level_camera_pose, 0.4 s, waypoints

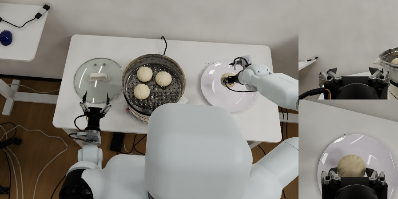R 408 1192 613, -8 92 39, 98 0 21, 76. L -229 1081 494, 2 5 100, 98 19 -3, 90. Camera 1309, 0 92 39, 100 0 0
R602798403492592539598500521076 L443770373502505600598519497090

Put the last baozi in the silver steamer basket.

R571773395481591537589500546074
